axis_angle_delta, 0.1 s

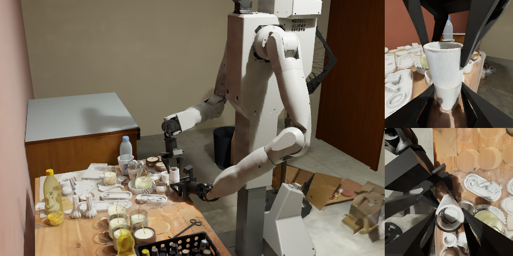R 473 116 114, -1 34 -94, 100 3 0, 50. L 467 121 46, 57 -82 -11, -82 -57 0, 50. Base. Camera 913 1786 958, -29 -89 -34, -95 30 0

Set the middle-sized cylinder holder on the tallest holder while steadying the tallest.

right position: -0.1 0.0 -0.2; rotation: -0.26 0.96 -0.10 0.2; gripper: 8.4
left position: 0.0 0.0 0.0; rotation: -0.64 0.47 -0.61 0.1; gripper: 0.7
base: 0.0 0.0 0.0
